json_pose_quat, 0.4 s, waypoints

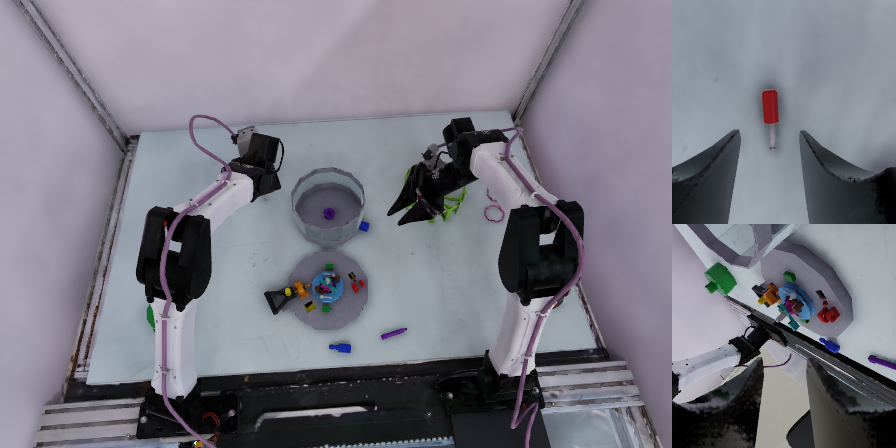R 358 -151 154, 2 71 -70, -37 -65 -67, 28. L 532 172 49, 66 21 -72, 30 -96 0, 41. Camera -91 5 923, 49 -2 -87, -7 -100 -1
{"right": {"position": [0.358, -0.151, 0.154], "rotation": [0.381, -0.905, 0.178, 0.063], "gripper": 0.028}, "left": {"position": [0.532, 0.172, 0.049], "rotation": [0.057, -0.918, -0.138, -0.367], "gripper": 0.041}}

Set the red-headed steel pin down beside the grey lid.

{"right": {"position": [0.357, -0.151, 0.154], "rotation": [0.381, -0.905, 0.178, 0.064], "gripper": 0.029}, "left": {"position": [0.540, 0.174, 0.056], "rotation": [0.059, -0.910, -0.147, -0.382], "gripper": 0.042}}
